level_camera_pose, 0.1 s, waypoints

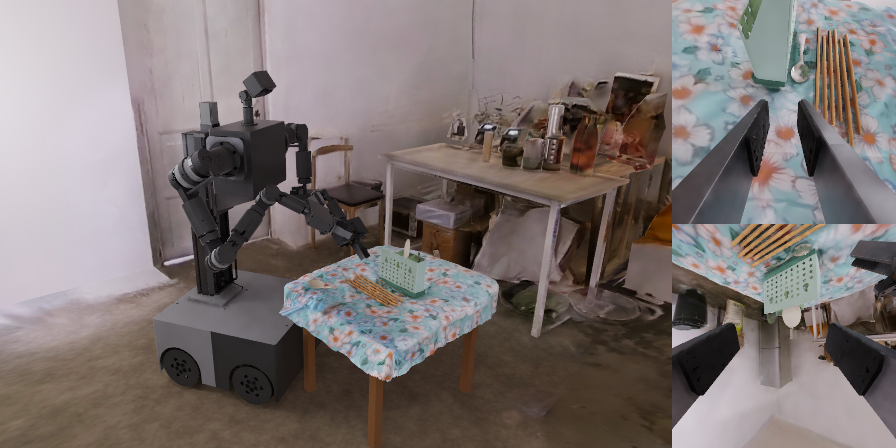R 35 647 1708, 85 51 13, -13 -3 99, 74. L 114 822 1883, 51 70 -49, -67 -3 -74, 22. Camera 916, 0 34 94, 100 0 0
R509662677585551513487497599074 L528705721551570451433497426022

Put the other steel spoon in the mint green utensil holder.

R509662676585550512488497599073 L530712708555563445430499429020
